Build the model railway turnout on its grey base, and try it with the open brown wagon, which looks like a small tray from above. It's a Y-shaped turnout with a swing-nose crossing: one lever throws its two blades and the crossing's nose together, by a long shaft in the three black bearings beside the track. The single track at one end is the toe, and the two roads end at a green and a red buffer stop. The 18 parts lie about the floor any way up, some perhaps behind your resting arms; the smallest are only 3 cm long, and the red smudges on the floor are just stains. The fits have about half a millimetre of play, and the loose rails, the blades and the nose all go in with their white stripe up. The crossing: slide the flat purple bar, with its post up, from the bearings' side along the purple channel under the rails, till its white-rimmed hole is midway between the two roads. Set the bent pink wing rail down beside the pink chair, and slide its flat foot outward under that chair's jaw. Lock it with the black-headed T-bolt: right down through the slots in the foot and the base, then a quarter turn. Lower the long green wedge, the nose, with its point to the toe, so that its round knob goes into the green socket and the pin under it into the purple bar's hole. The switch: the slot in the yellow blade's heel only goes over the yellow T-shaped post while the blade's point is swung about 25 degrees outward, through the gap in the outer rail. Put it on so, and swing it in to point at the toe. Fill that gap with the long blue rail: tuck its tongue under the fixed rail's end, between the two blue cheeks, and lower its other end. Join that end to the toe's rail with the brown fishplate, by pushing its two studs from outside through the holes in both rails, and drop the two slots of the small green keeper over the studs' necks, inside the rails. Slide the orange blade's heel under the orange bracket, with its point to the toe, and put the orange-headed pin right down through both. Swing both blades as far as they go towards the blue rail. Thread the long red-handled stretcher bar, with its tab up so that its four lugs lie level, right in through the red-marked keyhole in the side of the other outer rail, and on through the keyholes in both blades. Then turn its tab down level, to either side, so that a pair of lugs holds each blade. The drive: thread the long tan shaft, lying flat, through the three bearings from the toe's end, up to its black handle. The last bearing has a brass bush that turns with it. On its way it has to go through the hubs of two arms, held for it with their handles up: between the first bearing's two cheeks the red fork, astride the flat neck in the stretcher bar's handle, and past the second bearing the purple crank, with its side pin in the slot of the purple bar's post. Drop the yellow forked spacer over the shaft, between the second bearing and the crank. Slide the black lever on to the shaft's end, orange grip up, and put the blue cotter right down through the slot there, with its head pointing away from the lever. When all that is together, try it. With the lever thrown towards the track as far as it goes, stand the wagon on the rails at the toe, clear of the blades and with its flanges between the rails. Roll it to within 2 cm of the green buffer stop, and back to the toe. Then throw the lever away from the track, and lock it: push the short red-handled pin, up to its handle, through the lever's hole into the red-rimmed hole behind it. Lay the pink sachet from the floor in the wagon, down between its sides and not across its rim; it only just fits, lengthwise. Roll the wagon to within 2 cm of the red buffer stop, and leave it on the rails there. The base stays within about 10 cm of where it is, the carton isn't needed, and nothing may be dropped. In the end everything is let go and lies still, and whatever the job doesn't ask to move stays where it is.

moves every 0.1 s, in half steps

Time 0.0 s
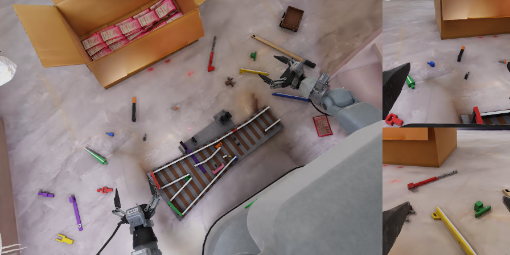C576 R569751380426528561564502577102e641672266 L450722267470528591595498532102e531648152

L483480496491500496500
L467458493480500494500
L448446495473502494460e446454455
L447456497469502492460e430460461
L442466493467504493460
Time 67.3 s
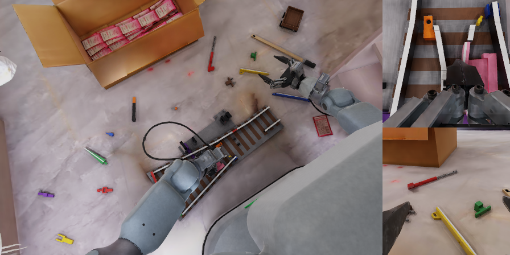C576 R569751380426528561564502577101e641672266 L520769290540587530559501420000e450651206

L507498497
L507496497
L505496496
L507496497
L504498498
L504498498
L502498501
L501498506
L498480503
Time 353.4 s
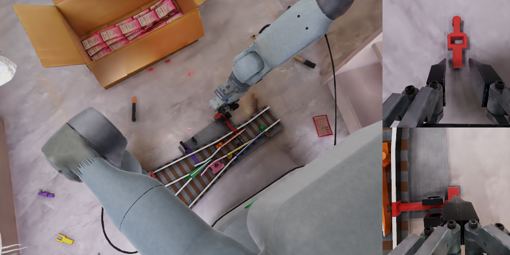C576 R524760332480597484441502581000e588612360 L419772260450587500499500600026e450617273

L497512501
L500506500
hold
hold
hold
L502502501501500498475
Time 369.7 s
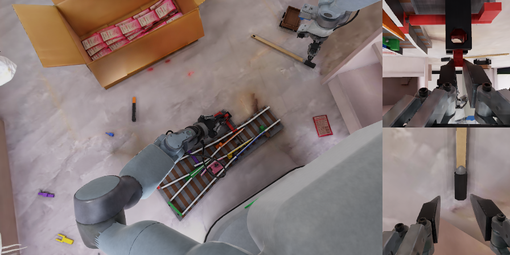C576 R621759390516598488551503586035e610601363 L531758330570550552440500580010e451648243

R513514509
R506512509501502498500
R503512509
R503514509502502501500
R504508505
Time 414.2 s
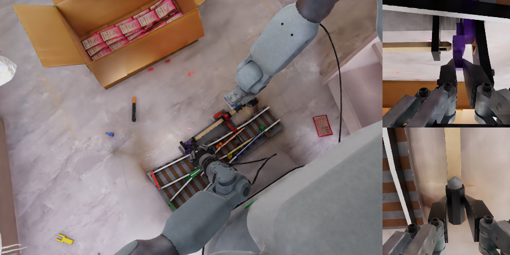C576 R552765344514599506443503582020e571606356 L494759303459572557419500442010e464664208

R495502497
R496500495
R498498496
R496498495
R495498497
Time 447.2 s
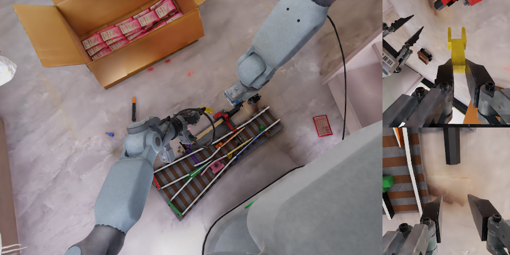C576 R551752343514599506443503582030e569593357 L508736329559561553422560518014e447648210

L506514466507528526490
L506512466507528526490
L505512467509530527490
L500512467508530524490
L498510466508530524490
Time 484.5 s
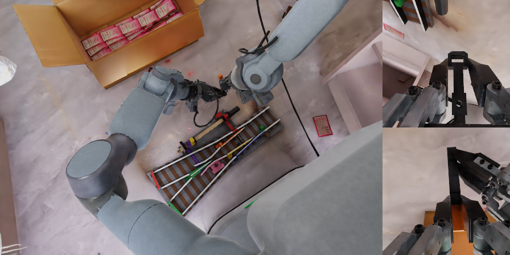C576 R523727351478592533419501442012e579582359 L527739346573565520447537576022e452639259

L500500500500500500479
L500500500500500500479
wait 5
R500500500500500500514
R500500500500500500508
R504478493500500500506
R509458487e534478506
R511446483e539472506
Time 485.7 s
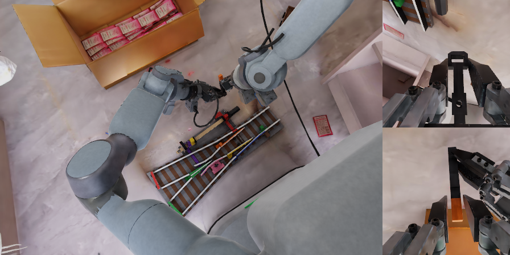C576 R525722349478592533419501442019e581579359 L527739346573565520447537576022e452639259

R511448479
R506468487
R501488498
R501498503
hold
hold
R499500504
R499500504
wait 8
R515526495496500499500 L480482487503500502490
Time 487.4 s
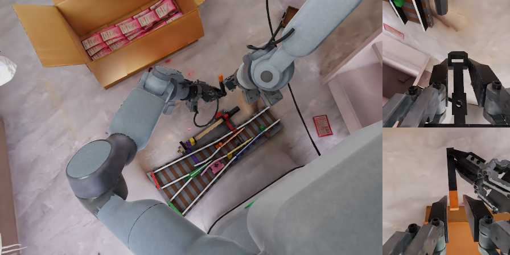C576 R526717347477592532419500442019e585576360 L526739346573565520446537576022e451639258

R527552491488498500500 L460464477505500503490
R538570486486498500500 L449452469505500503490
R526546493493500500500 L476464482
R525546490491500499480 L476472475505500503490
R524554489488498500480 L465472463507500504490
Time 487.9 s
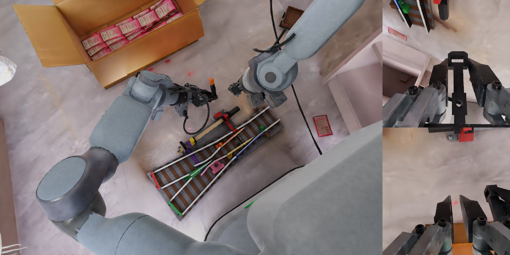C576 R532730344476594523420494441005e588584362 L516732339571567523445532577022e443633248

R538568489487498498489 L450470453508500505490
R526544493493500500500 L475478472506502502490
R526546493493500500500 L479482467504502501490
R525556488489498502500 L467482455505502503490
R539570487487498498500 L451484444506500506490
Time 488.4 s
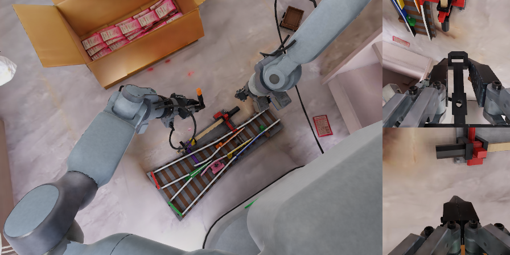C576 R539744342475596514421488440000e592593363 L505727329568569526444526578022e436626236

R529546492492500497500e497524501 L474486466
R523544494491500499500e496524499 L478490464506500502490
R524554489489496502500 L468492453508502503490
R538568489488498500500 L454498439505500503490
R529546492492500497500 L476498460
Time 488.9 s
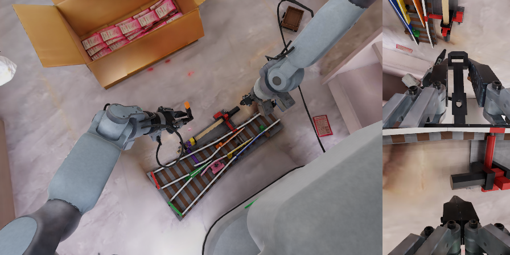C576 R546757339475597505421483441000e593601362 L496726318566569530443520579022e432621223

R511518498 L477502461503500502490
L469504452507502504490
L458512437506500506490
R498500496 L478508460e501496458
L482514462503500502490e502502463
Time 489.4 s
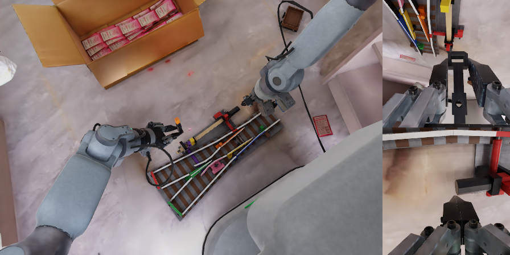C576 R546758340476597505421483441000e593603362 L488728308563571532443515581022e431618213

L474518459508500503490
L461528443507498504490
L475520462
L479534467502500504490
L477546466507500504490
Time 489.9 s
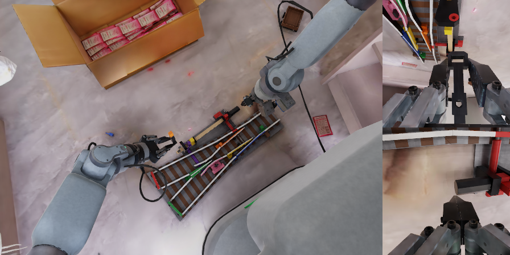C576 R546758339476597505421483441000e593603362 L482734299561570536443508582022e432618206

L471560453506498506490
L478540464
L488544478502498504490
L492560487507500504490
L497572479504500505490
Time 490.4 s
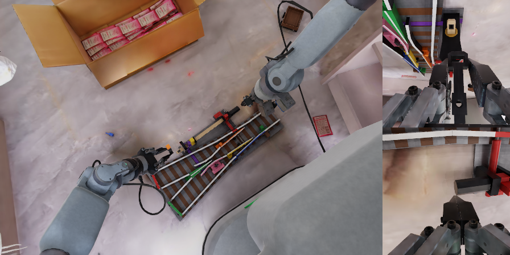C576 R546758339476597505421483441000e593603362 L478747293558571540442501581022e433622206

L496552483
L500540493
L502538501
L503538499
L501532498
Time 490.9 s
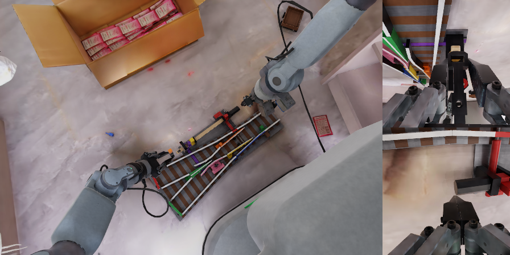C576 R546758339476597505421483441000e593603362 L479757292557571541442501581022e435628209

L500526500502500501490
L501520498
L501518498
L500516500
L502516501
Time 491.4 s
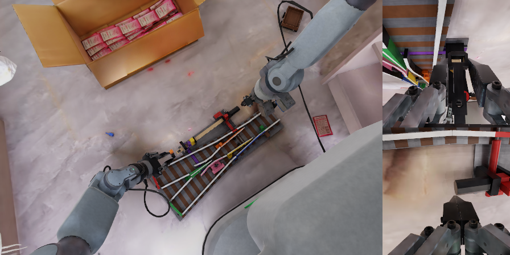C576 R546758339476597505421483441000e593603362 L480761292557571541442500581022e436631212

L501518498
L501512498
L498506499
hold
hold
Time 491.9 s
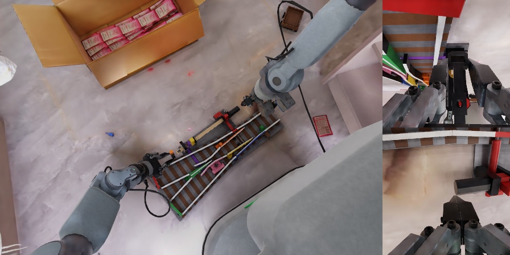C576 R546758339476597505421483441000e593603362 L479763292557571541442500581022e437633212

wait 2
R500514500
R497524501
R499522502
R499518502
R499516502
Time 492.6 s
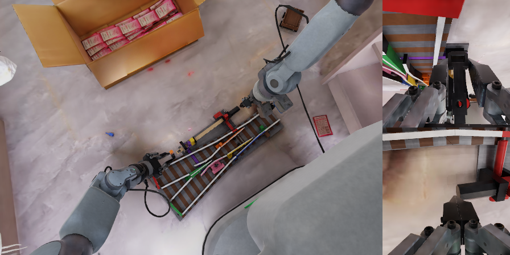C576 R546762339476597504421483441000e592606362 L479763292557571541442500581022e437633212

R500516500
R499514502
R499512502
R499506502
hold
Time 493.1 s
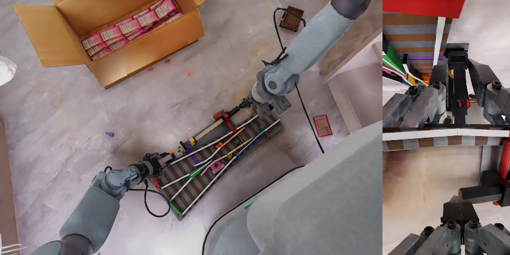C576 R545765340476597505421483441000e591609361 L479763292557571541442500581022e437633212

R497500498
R494500494
R495500497
R498500499
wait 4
L505500503
L510500507
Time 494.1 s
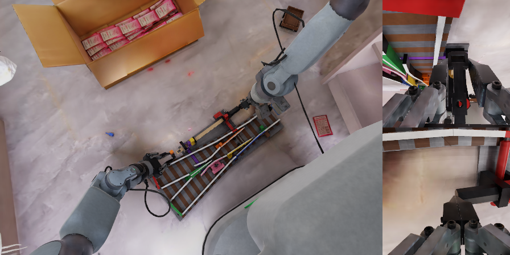C576 R545765339476597505421483441000e590609361 L480763292557571541442500581022e437633213

L513500509
L518498509
L515496507
L508496503
L506498502
